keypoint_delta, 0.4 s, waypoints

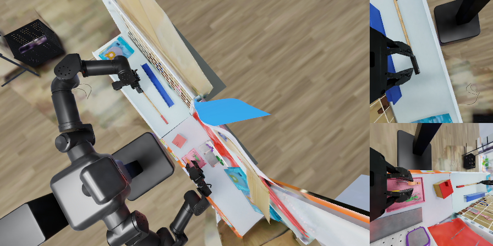R 37 1145 -154, -31 82 48, 83 0 55, 25. L -346 1151 404, -5 100 7, -38 -8 92, 41. Camera 1194, 0 99 12, 100 0 0

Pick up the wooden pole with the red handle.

R500500500504500503496500498 L503497497534503498463499501
